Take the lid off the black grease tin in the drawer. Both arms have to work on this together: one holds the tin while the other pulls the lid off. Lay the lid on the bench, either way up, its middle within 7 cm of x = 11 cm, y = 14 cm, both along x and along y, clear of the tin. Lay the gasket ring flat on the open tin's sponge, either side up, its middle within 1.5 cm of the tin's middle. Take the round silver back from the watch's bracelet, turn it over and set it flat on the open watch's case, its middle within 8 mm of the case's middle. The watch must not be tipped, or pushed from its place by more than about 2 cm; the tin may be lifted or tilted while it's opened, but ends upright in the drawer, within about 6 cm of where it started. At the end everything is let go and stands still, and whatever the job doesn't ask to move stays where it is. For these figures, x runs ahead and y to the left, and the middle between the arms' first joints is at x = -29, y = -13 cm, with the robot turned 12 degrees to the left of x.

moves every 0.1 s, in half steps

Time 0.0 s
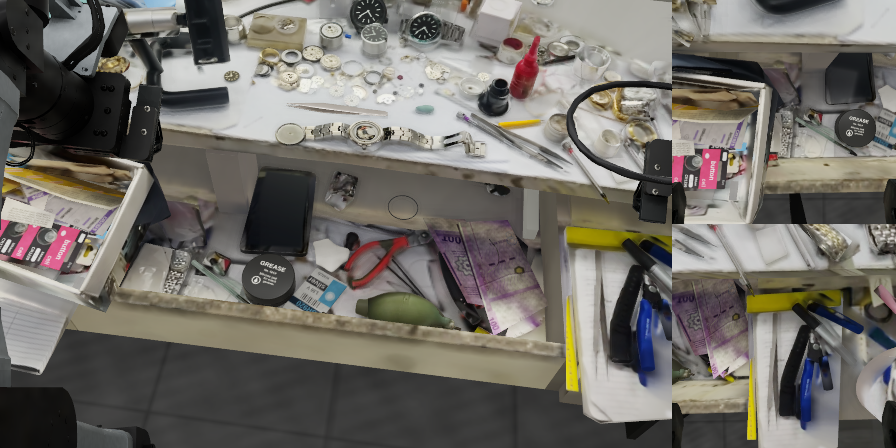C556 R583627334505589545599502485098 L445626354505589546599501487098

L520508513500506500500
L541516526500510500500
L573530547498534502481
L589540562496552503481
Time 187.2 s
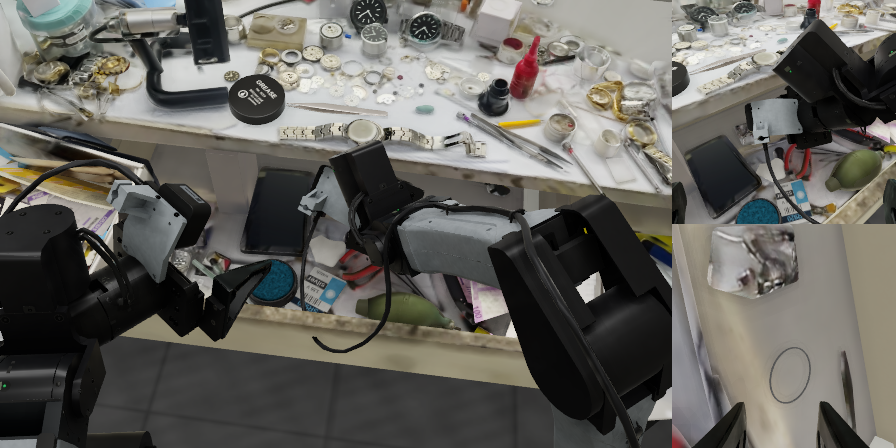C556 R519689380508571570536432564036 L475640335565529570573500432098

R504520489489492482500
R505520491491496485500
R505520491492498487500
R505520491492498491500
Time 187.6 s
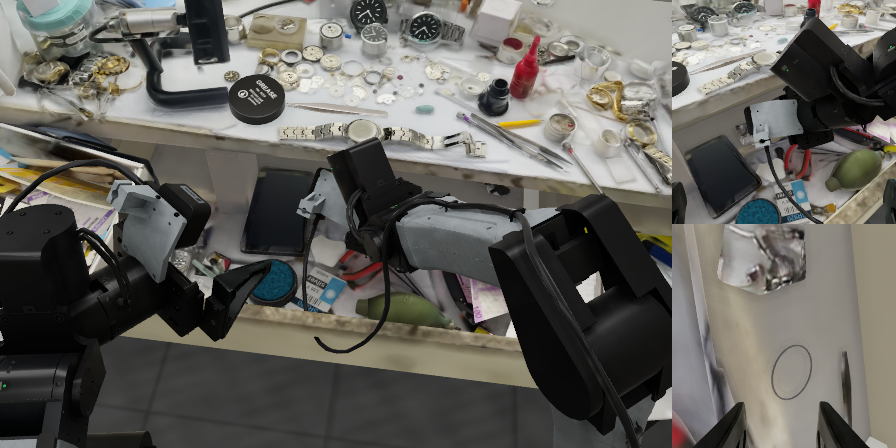C556 R519688380508572569532433567036 L475640335565529570573500432098

R505520493494500491500
R505520493495500493500
R505520493495500493500
R505520495495500495500
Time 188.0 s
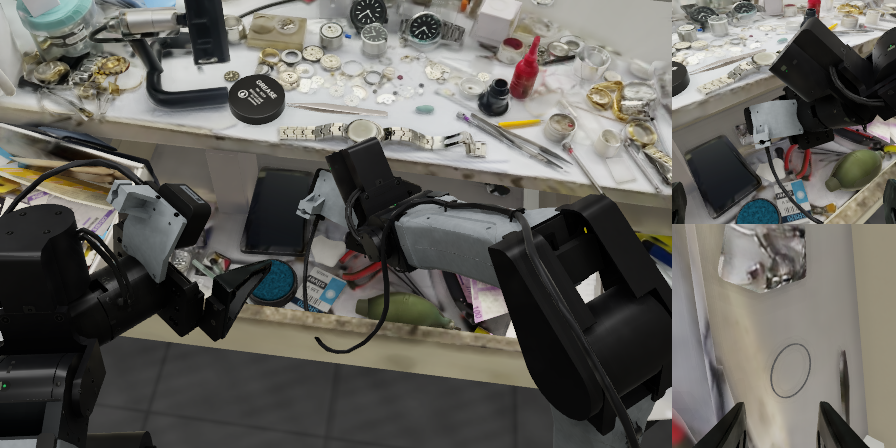C556 R519688380509572569530432567036 L475640335565529570573500432098

R505520495495500495500
R503520493495500497500
R503518493
R501510496
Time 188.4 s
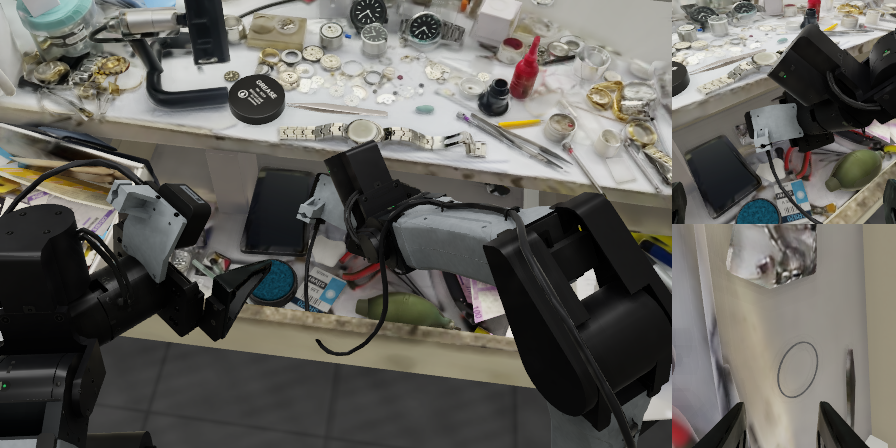C556 R519690379511573568529433568036 L475640335565529570573500432098

R501506496
R502506498
R502506498
R502506498
R501504496
R502504498
R502504498
R502504498
R502504498
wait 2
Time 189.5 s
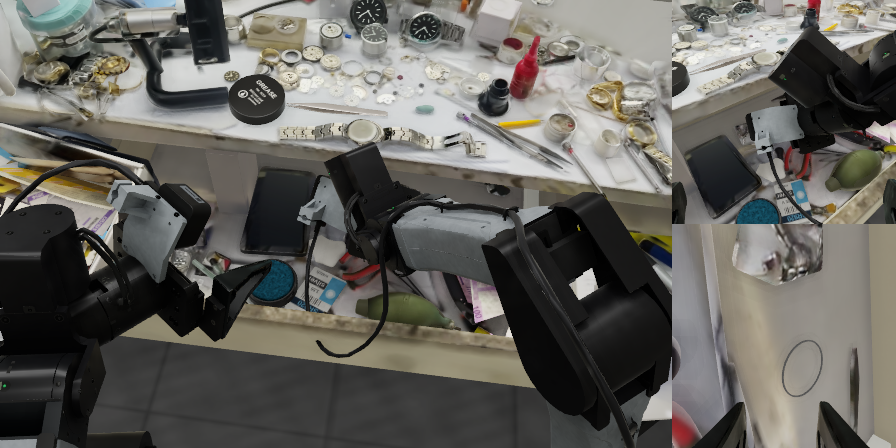C556 R519691379511573567529433568036 L475640335565529570573500432098

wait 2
R496500499
R491502497
R489504496
R487506494
R489508496
R493510497
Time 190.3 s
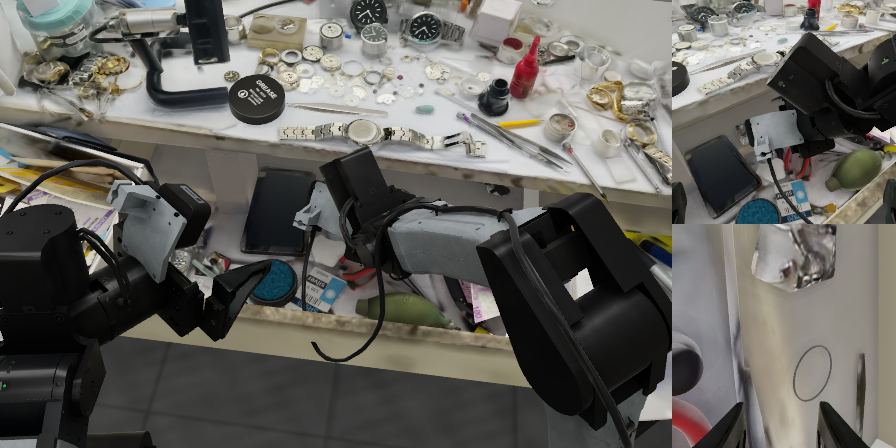C556 R518692378510574567528433569036 L475640335565529570573500432098

R497508496
R497504494
R495500493
R494496491
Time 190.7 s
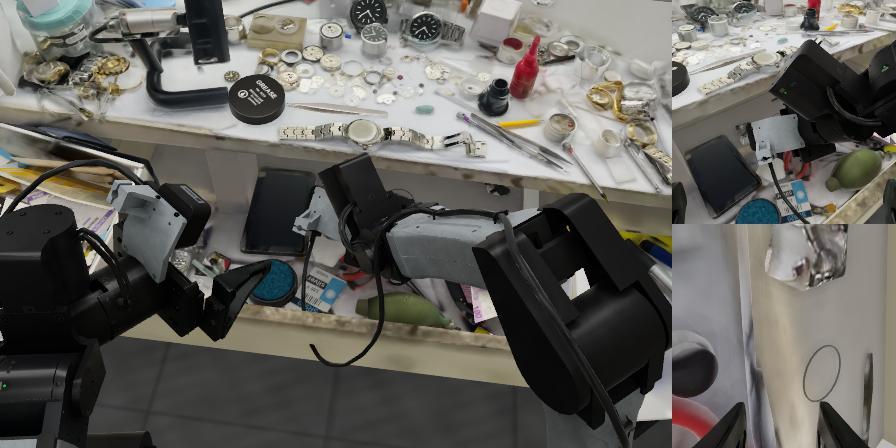C556 R518693377511573567528433569036 L475640335565529570573500432098

R496496487
R495498485
R495498485
R495498485
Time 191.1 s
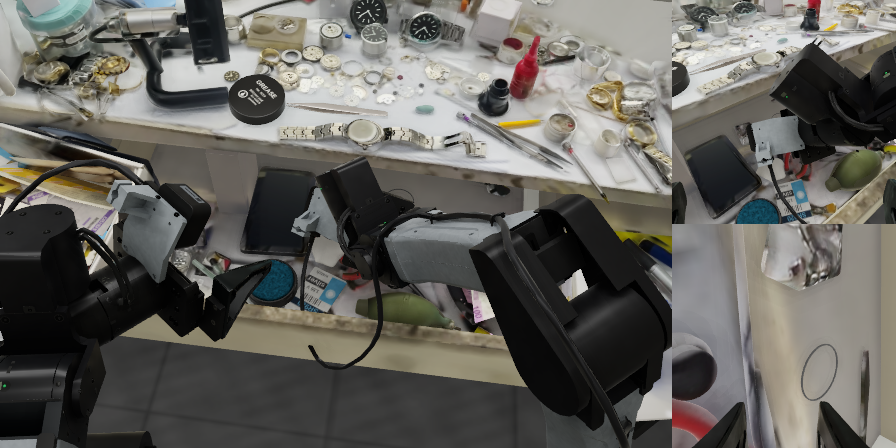C556 R518693377512572569528431567036 L475640335565529570573500432098

R495498485
R495498485
R495498485
R498498488
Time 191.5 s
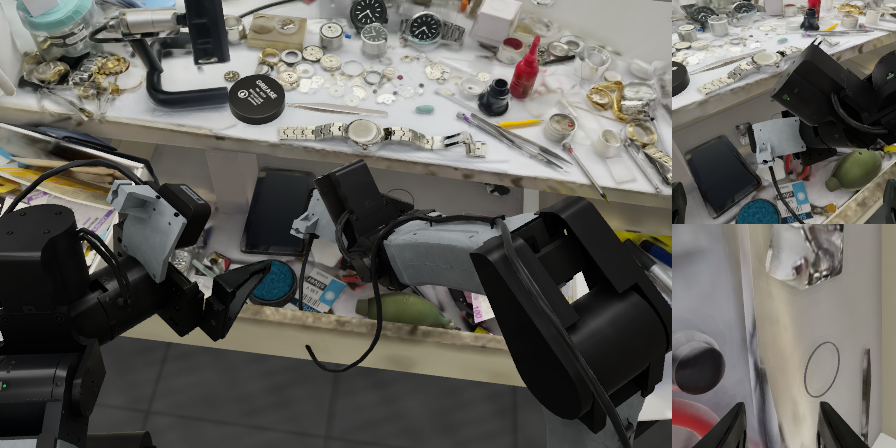C556 R517693376512572568529432567036 L475640335565529570573500432098

R501500492
R501500496
hold
hold
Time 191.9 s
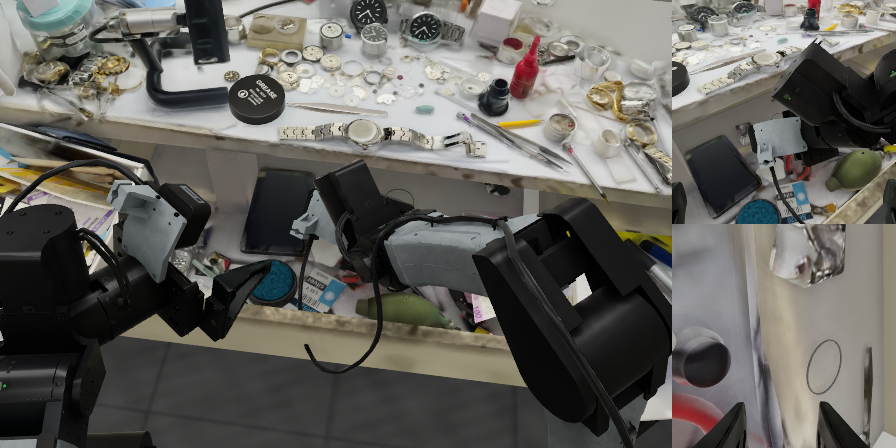C556 R517693375511573568529432567036 L475640335565529570573500432098

hold
hold
R501500496
R502500489
R502500489
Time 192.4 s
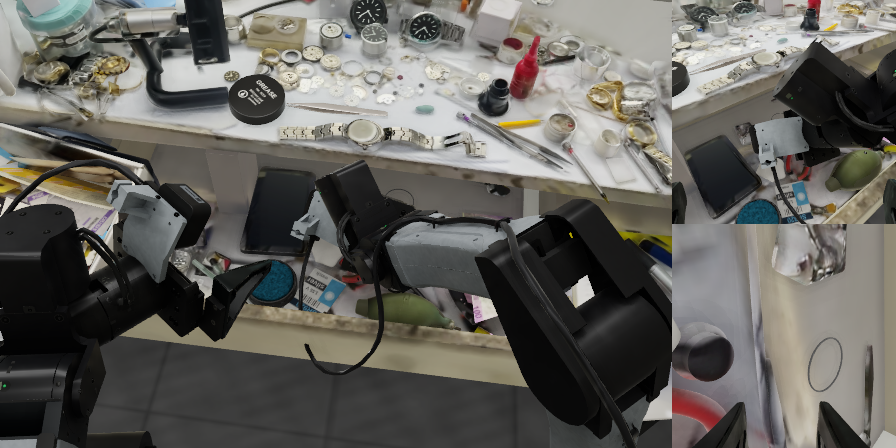C556 R517693375511573568529432568036 L475640335565529570573500432098

R503498491
R502496500500500498494
R503494504500502498494
R505492505502504500500
